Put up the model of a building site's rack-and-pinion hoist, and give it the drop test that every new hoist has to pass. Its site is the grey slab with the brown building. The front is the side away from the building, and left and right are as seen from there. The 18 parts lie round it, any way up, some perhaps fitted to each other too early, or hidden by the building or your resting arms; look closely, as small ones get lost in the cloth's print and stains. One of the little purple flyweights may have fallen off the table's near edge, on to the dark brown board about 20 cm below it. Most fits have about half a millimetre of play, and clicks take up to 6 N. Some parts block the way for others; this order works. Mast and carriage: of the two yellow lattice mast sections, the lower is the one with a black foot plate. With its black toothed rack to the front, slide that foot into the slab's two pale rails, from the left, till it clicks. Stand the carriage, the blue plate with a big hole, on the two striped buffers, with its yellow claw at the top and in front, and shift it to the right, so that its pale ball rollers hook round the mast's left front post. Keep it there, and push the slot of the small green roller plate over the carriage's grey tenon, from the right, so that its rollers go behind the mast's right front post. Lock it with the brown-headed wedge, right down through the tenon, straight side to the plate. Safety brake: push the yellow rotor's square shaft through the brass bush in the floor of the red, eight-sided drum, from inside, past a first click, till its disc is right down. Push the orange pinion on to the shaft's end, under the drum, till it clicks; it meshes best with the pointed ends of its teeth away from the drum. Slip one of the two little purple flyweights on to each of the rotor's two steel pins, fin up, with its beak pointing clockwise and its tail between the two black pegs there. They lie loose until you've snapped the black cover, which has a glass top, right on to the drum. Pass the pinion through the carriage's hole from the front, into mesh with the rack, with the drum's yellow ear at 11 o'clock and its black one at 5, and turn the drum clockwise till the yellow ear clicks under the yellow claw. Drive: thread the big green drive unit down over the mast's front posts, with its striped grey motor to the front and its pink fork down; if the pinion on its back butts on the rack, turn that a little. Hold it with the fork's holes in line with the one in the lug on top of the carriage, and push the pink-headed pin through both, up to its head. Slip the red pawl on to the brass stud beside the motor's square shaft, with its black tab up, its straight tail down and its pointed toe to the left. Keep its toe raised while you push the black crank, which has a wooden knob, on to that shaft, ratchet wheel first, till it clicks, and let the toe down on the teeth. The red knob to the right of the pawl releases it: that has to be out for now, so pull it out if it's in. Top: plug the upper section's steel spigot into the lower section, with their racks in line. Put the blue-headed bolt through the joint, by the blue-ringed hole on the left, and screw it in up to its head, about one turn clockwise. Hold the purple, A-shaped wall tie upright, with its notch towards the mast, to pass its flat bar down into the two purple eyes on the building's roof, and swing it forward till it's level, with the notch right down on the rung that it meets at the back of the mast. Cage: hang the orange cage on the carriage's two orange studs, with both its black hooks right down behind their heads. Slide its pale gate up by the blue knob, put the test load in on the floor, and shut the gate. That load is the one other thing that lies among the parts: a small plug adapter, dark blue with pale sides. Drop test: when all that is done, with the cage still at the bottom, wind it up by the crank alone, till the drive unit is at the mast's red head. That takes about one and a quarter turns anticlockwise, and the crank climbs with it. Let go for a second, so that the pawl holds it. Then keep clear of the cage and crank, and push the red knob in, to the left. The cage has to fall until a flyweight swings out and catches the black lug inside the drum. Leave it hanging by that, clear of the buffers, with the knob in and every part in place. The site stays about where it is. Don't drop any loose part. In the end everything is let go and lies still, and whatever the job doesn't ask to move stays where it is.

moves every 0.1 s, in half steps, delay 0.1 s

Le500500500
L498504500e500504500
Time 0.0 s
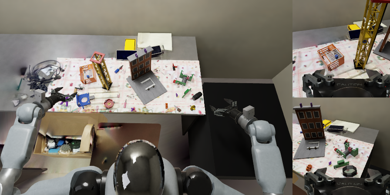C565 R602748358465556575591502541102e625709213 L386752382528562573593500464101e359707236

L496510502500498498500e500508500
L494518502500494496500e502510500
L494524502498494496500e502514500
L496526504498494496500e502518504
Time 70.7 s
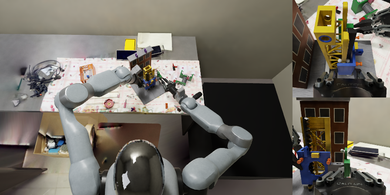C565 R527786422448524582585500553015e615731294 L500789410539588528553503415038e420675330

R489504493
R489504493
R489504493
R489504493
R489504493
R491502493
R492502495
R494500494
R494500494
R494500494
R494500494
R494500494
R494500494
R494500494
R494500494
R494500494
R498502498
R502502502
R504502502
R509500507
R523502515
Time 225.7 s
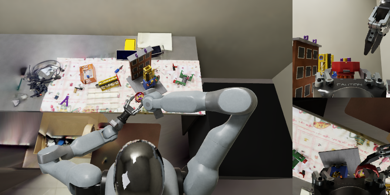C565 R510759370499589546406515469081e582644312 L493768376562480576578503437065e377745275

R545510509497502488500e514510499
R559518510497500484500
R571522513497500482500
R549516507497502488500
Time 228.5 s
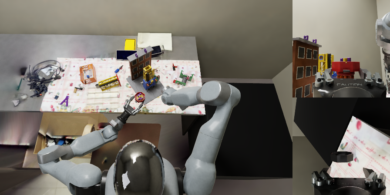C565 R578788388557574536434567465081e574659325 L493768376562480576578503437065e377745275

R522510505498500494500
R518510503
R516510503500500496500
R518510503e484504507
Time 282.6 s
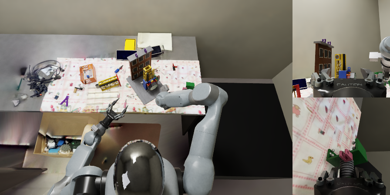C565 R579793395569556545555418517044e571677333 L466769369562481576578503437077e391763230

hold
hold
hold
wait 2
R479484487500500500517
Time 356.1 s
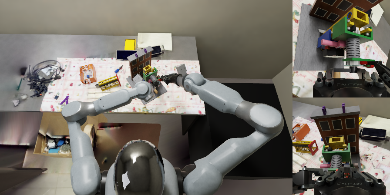C565 R525754403455570556584511553016e614666299 L518768395528583548573449546057e412718327

L493500509
L493498509
L493498509
L493500509
L493500509
L493500509
L493500509
L493500509
L493498509
L493498509
L493500509
R500500500500500500514 L496500504500498500514
R500500500500500500510 L498498502500500500510
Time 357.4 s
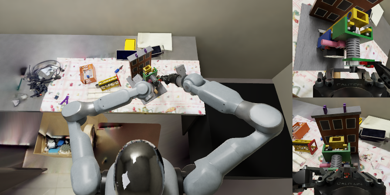C565 R526754403456570556584510553016e613665299 L518768395528583548573449546057e412718327

R500500500500500500508 L498498502500500500508
hold
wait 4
R513482487502500500500 L493478484
R526464474504500502500 L486456471
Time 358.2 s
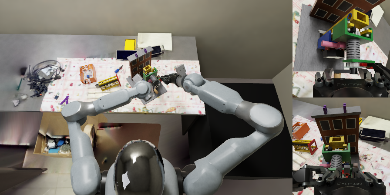C565 R526753403456570556584510553024e614666298 L517768395528583548573449547066e411718326

R531468490514502505500 L466452478500502506500
R529482508522502507500 L447466485501504512500
R529496508520502507500 L443474494501504512500
R529498508521502509500 L444488500499506514500
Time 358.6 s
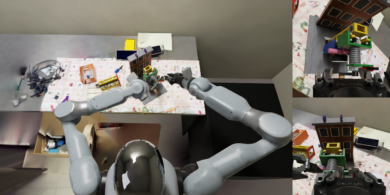C565 R532747403455561565584505554024e620668290 L508759392523585548576453546066e406712325

R529498510523502509500 L438500508499506516500
R529500510520504507500 L433506512499504518500
R529500510521502509500 L435520518497504518500
R531498512523502509500 L439530524499504516500e481478491
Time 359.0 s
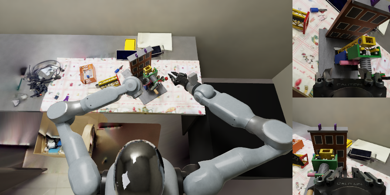C565 R538745406453546575585501553024e625674285 L495758394515587547583463542066e400708323

R533502512520504507500 L440536526499502516500e481480491
R520502507510504503500 L444538528499504516500
R510506501 L448542530499504514500
L446546530499502514500
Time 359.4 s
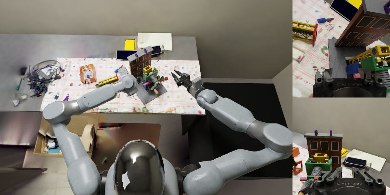C565 R542744408452535580586498552024e627678283 L483765400507588546587472540066e397705321

L448548528499502514500
L450550525497502514500e496494498
L448550528497502514500e496492498
L446546528499504512500
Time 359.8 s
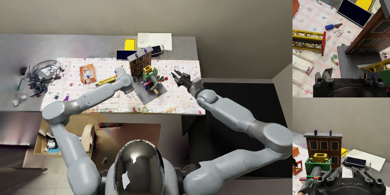C565 R542745408452535581586498552024e627678283 L472774406499589546591482538066e396705320

L446546526501504512500
L449546519499502512500
L471532510499500508500
L475524510498500506500
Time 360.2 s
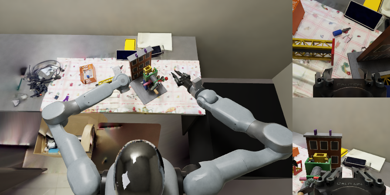C565 R542745408452535581586498551024e627678283 L462781411492588546592489536066e395706320

L474524508498502506500e498490500
L472526506498502506500e498488500
L478518505
L482516503500502504500
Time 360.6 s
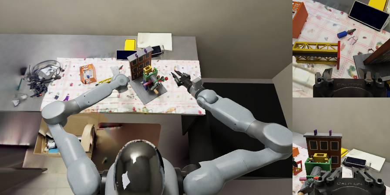C565 R542745408452535581586498551024e627678283 L457785413490588546593492536066e395705320

L486514503
L488514501498502504500
L488514501
L488514503
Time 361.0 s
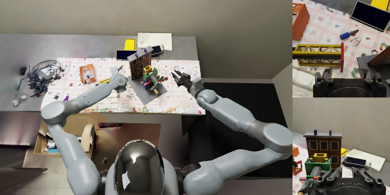C565 R542745408452535581586498551024e627678283 L454787414488588546594494535066e394705319

L490514501498500502500
L492510499e502492502
L498508498
L504504500
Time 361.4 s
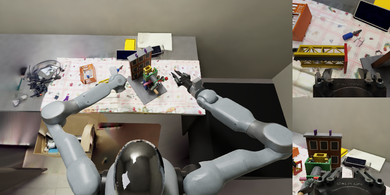C565 R542745408452535581586498551024e627678283 L452788414487588545593496535066e394704319

L504506498
L504504498
L504504498
L504504498
L502504498
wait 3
L498518506500500502464
L499530514502500502464
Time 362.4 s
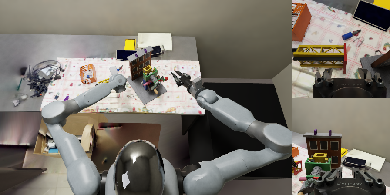C565 R542745408452535581586498551024e627678283 L452789415487588545594496535061e395704320

L497534514500500502474
L495524510500500502492
L495516510
L497516508
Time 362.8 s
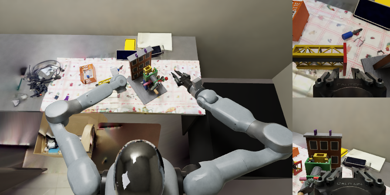C565 R542745408452535581586498551024e627678283 L452794417486588546594497535031e397706321

L497516508
L498514506
L496514506
L499514508
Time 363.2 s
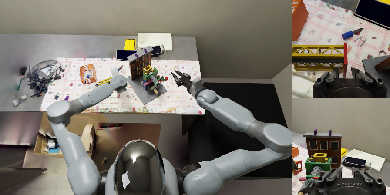C565 R542745408452535581586498551024e627678283 L452797419486588546594496535031e398707321

L496512504
L498506502
hold
hold
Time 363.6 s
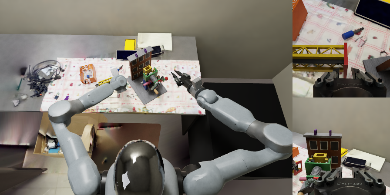C565 R542745408452535581586498551024e627678283 L451798420486588546594497535031e398708322

hold
hold
L500500500500500500470
L500500500500500500470
L500500500500500500481
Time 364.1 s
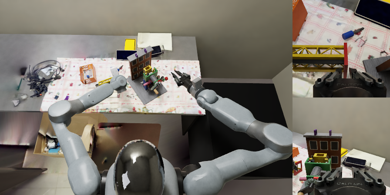C565 R542745408452535581586498551024e627678283 L451799420486588546594497535014e398708322

L500500500500500500494
L500500500500500500494
L500500500500500500494
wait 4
L502476498
L502450496
L509412487510496495494
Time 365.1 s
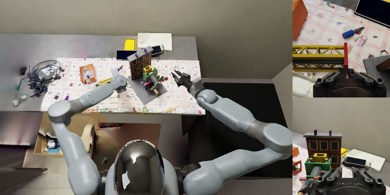C565 R542745408452535581586498551024e627678283 L451797419486588545594497535008e398707321

L517392477515492491494
L526390466515494491494
L528388468517496491494
L526390470519498491494
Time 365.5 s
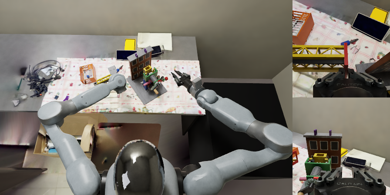C565 R542745408452535581586498551024e627678283 L454776414487584553591489539008e391701318

L526390472519498491494
L532388476521500491494
L537386480525502488494e481456481
L547394485529504486494e485458485
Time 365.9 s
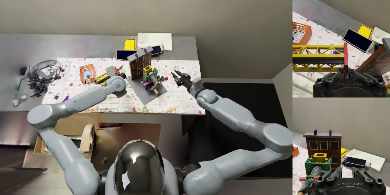C565 R542745408452535581586498551024e627678283 L459754409491576565589477539008e386695314

L557400488531506484494
L568418494529506482494
L574424499529506478494
L580436503528506474494
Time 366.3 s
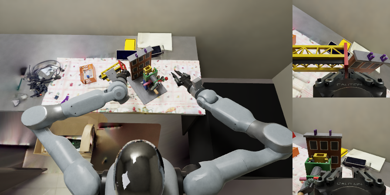C565 R542745408452535581586498551024e627678283 L470735408502561579586458530008e385691312

L580448503526506472494
L576456503520504473494
L570460503518504473494
L548470503513504481494
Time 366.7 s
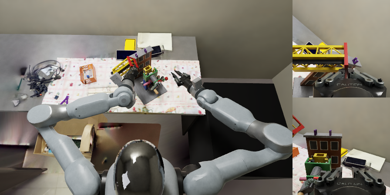C565 R542745408452535581586498551024e627678283 L486725409515545588576438519008e388695315

L544474503513502479494e515548511
L555462508516500469494e525568516
L561466506514500465494
L553460511514500465494
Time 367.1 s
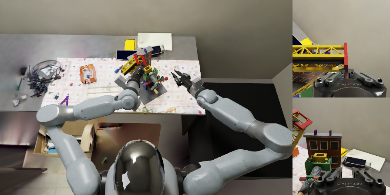C565 R542745408452535581586498551024e627678283 L497720410523532592563423511008e393705318

L545464511512498465494e535580508
L537468512512496463494e540596503
L531472512507496461494
L523470515508494463494
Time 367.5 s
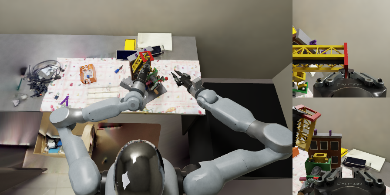C565 R542745408452535581586498551024e627678283 L506714412528518594541409505008e401722319

L513472517508492463494e567624478
L509480515503492462494e574618469
L501480518503490462494
L499478518503490462494
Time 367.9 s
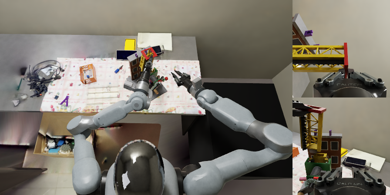C565 R542745408452535581586498551024e627678283 L509710415526507596516401503008e413744315

L497488512501494478494e553552476
L496492504502498494494e519520491
L496490502
L498492500
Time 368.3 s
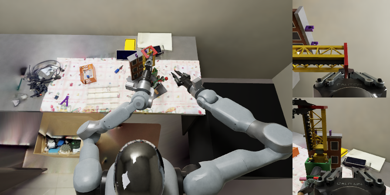C565 R542745408452535581586498551024e627678283 L509709417524504597503400503008e422754311

L498492500
L498492500
L498492500
L498492500
L498492500
L498492500
L500494500
L500494500
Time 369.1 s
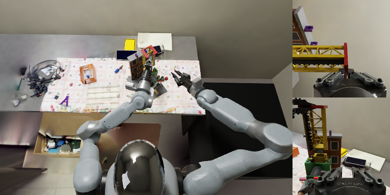C565 R542745408453535581586498551024e627678283 L509709417524503597503400502008e422754311

L500496500
L500496500
L500496500
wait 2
Le519518489
Le538538475
L500506498e548544469
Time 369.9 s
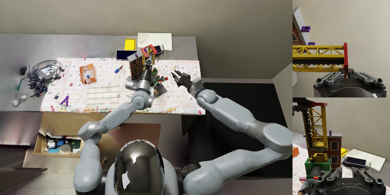C565 R542745408453535581586498551024e627678283 L509708417524502597503400501008e425756310

L498506500e550540469
hold
hold
hold
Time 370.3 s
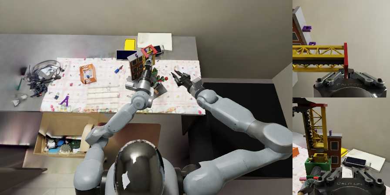C565 R542745408453535581586498551024e627678283 L509708417524502597503400502008e432763305

L502504498
hold
hold
hold
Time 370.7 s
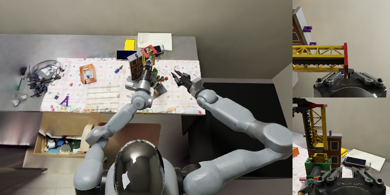C565 R542745408453535581586498551024e627678283 L509708417524503597503400502008e432763305

L504506498
L504512496
L506514494502500502494
L506512494
L502506498e511510491
Le512508493
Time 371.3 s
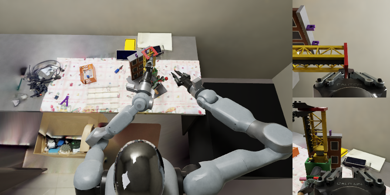C565 R542745408453535581586498551024e627678283 L510711416524502597503400501008e432764303

hold
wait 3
L500502500
L500502498
L500508498
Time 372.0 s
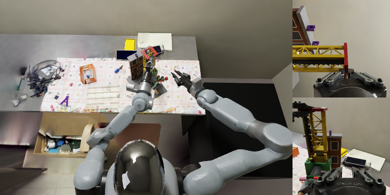C565 R542745408453535581586498551024e627678283 L510711416524502597503400501008e433765302

L500512500
L500508500
L500510500
L500514500
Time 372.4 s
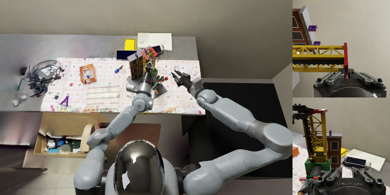C565 R542745408453535581586498551024e627678283 L510712416523502597503400501008e433766301

L502514500e507508491
L502508502e508506493
hold
hold
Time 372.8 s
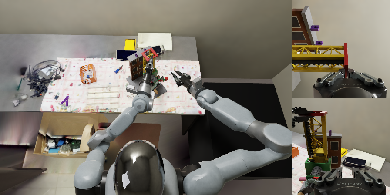C565 R542745408453535581586498551024e627678283 L510714416523502597503400501008e434767299

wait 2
L500508500
L500514500
L500514500
L502514500
